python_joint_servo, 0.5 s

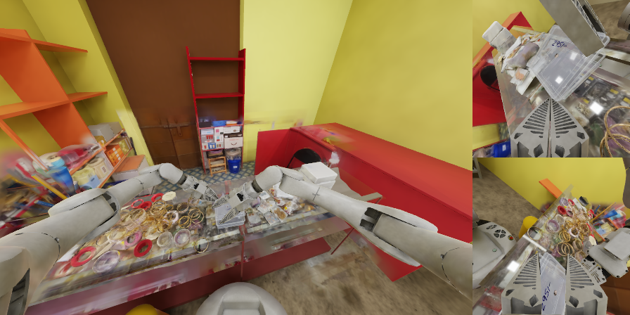R joints -13 -38 -57 -99 -8 8 60, 438 113 96, -4 71 -70, 68 53 50, 69. L joints 2 41 58 -48 5 -45 -58, 574 139 30, 11 -64 -76, -78 42 -46, 0. Base. Camera 50 26 671, 84 0 -54, -1 -100 0
right.servo_j([-0.221, -0.665, -0.999, -1.727, -0.147, 0.136, 1.043])
right.gripper.move(0.069)
left.servo_j([0.040, 0.717, 1.017, -0.844, 0.086, -0.778, -1.010])
left.gripper.move(0.000)
base.move(0.000, 0.000, 0.000)

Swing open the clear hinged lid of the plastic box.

right.servo_j([-0.272, -0.708, -0.899, -2.002, -0.010, -0.463, 0.990])
right.gripper.move(0.061)
left.servo_j([0.041, 0.713, 1.020, -0.837, 0.091, -0.786, -1.007])
